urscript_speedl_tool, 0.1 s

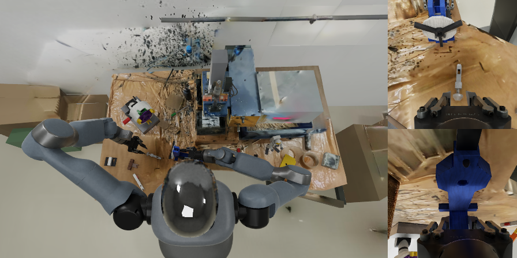R -107 1253 325, -85 49 19, -22 0 -98, 34. L -295 1213 332, 43 89 -14, -26 -2 -96, 29. Camera 1283, -1 93 36, 100 1 0

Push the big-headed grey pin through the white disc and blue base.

speedl(in_tool([0.000, 0.000, 0.000, 0.00, 0.00, 0.00]), a=5) # right
rq_move(210) # right
speedl(in_tool([-0.008, -0.002, 0.020, -0.02, -0.07, 0.11]), a=5) # left
rq_move(180) # left
